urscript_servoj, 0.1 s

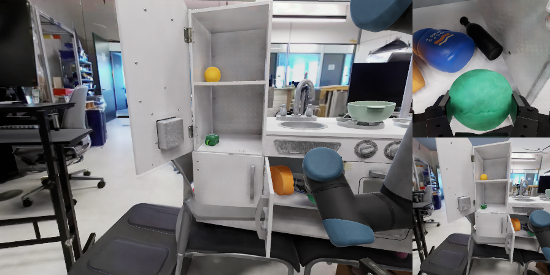R joints -192 -25 105 -213 -117 26, 670 -118 59, 51 -57 -65, -75 -66 0, 53. Camera 212 401 415, 92 -29 -25, -30 -95 -3
servoj([-3.3504, -0.4433, 1.8283, -3.7101, -2.0365, 0.4504])
rq_move(95)

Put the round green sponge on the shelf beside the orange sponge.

servoj([-3.3422, -0.3800, 1.7773, -3.7917, -2.0722, 0.4215])
rq_move(214)
